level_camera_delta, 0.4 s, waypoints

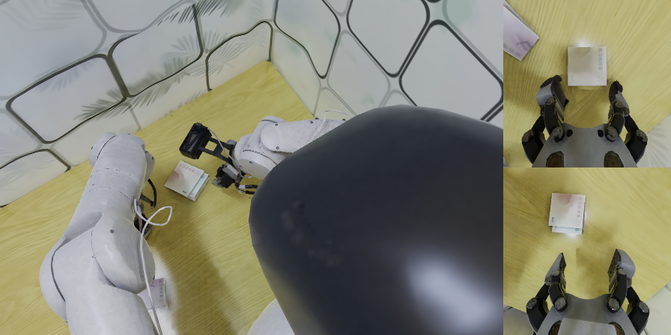R -62 975 358, -39 90 19, 43 0 90, 83. L -285 1020 221, -19 92 -35, -88 0 48, 79. Camera 1049, 0 94 35, 100 0 0

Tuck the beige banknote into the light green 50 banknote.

R536492546502495502501 L500500500500500500486
